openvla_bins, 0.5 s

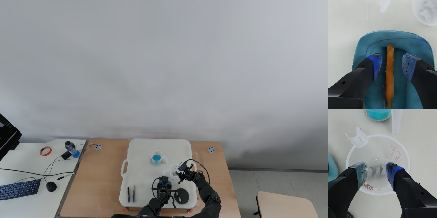R 98 447 1158, -64 3 77, 64 -54 55, 24. L 4 537 1129, 3 7 100, 100 9 -3, 27. Camera 1238, 3 -70 -72

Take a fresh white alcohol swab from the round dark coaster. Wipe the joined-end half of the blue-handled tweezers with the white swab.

128 129 127 128 128 128 67 128 128 128 128 128 128 76
